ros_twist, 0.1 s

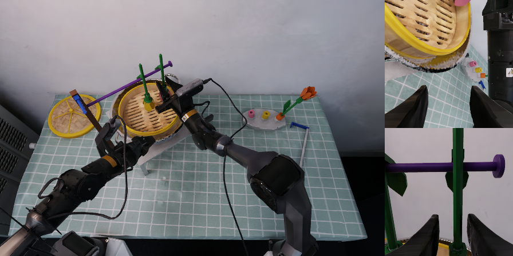R 474 82 284, 79 59 15, 60 -80 0, 25. L 273 122 252, 70 -48 -53, 19 -60 78, 39. Camera -17 -15 849, 50 1 -87, 1 -100 0

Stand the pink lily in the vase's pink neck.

right_twist: {linear: {x: 0.000, y: 0.000, z: 0.000}, angular: {x: 0.00, y: 0.00, z: 0.00}}
right_gripper: {position: 0.026}
left_twist: {linear: {x: 0.000, y: 0.000, z: 0.000}, angular: {x: 0.00, y: 0.00, z: 0.00}}
left_gripper: {position: 0.040}
